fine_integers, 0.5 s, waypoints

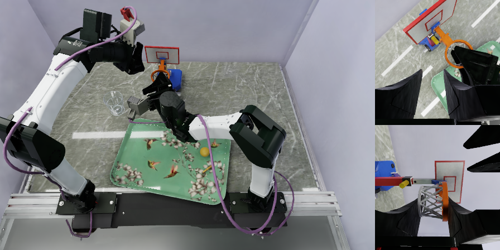R 384 47 253, 90 45 -2, 2 -1 100, 41. L 392 117 320, 59 -55 -59, -68 -73 0, 39. Camera -197 -38 878, 53 -2 -85, -1 -100 1
38351,4656,25306,9797,15504,15432,4095,39208,11682,31971,23583,-9257,12037,3896

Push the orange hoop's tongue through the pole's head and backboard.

40048,4602,25230,9820,15518,15432,3892,39206,11685,31961,23585,-9256,12035,3936
